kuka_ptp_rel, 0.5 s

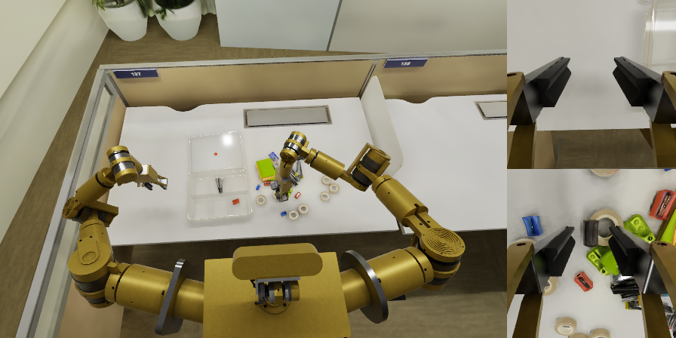R joints -26 87 33 -58 50 101 -45, 408 -102 44, 1 0 -100, 97 24 1, 40. L joints 25 46 -44 -108 -70 117 -65, 432 443 152, 13 -1 -99, -1 -100 1, 50. Camera -86 43 1266, 46 -2 -89, -5 -100 -1

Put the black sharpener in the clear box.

R: PTP_REL {A1 -0.31, A2 0.19, A3 0.13, A4 1.25, A5 -0.10, A6 -0.52, A7 -0.61}
R: GRIP(0.0)
L: GRIP(51.6)
